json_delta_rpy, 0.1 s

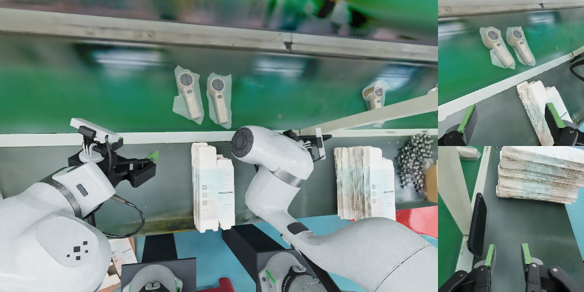R 434 -229 144, -7 -81 -59, -97 -7 22, 34. L 447 264 261, 45 -52 -72, -33 -85 41, 85. Camera 431 219 854, 4 -23 -97, 1 -97 23

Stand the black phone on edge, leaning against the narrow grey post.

{"right": {"position": {"x": -0.1, "y": -0.1, "z": -0.6}, "grip": 0.40}, "left": {"grip": 1.00}}
